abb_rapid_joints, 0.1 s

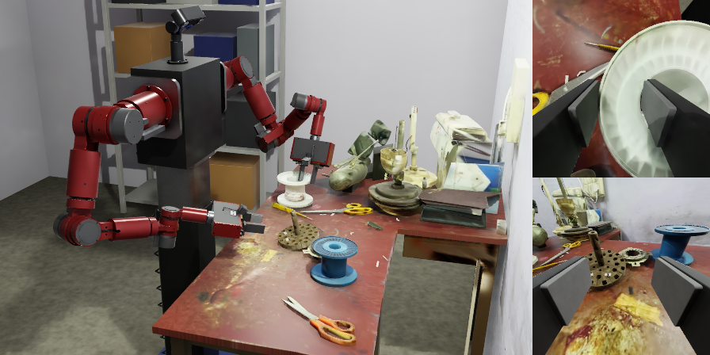R joints 91 -69 28 95 -78 -34 -80, 356 -184 101, 88 43 -19, 43 -90 -6, 56. L joints -116 -84 127 -109 -44 108 41, 387 228 109, -6 -41 -91, -99 13 1, 37. Camera 948 -1737 860, -32 88 -34, 94 34 0
T_ROB_R: MoveAbsJ [91.4,-69.0,28.0,95.2,-77.9,-34.2,-79.9], vmax, fine, tool0;
T_ROB_R: g_MoveTo 56.3;
T_ROB_L: MoveAbsJ [-116.0,-84.2,127.3,-109.3,-44.4,107.8,40.8], vmax, fine, tool0;
T_ROB_L: g_MoveTo 37.0;

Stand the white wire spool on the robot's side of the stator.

T_ROB_R: g_MoveTo 55.2;
T_ROB_L: MoveAbsJ [-117.6,-84.5,126.9,-110.0,-45.6,109.4,39.6], vmax, fine, tool0;
T_ROB_L: g_MoveTo 28.0;
